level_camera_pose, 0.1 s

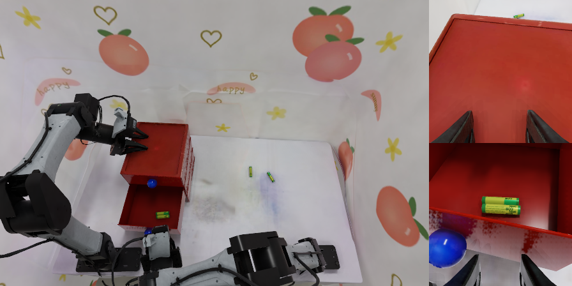R -173 758 136, -18 55 81, 98 5 19, 31. L -239 637 400, 83 55 9, 11 1 -99, 41. Camera 866, -2 85 52, 100 2 0
R457689284482555581598505519031 L440659350583555509511501401041

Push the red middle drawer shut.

R459687299483544588598499519032 L440661350582557508511499401040
